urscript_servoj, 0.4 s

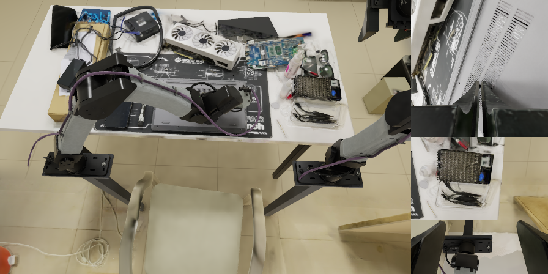R joints -10 86 111 -87 -4 -11, 276 -443 314, 47 -1 -88, 2 -100 2, 87. L joints -72 127 80 -2 -44 22, 269 -28 39, 81 -24 -53, -59 -34 -73, 2. Camera -240 -13 773, 42 1 -91, 4 -100 1
servoj([-0.1809, 1.4941, 1.9288, -1.5223, -0.0768, -0.1862]) # right
rq_move(0) # right
servoj([-1.2622, 2.2148, 1.3981, -0.0295, -0.7727, 0.3819]) # left
rq_move(248) # left

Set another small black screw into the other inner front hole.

servoj([-1.5552, 2.1325, 1.1094, 0.5229, -1.1270, -0.1894]) # left
rq_move(255) # left
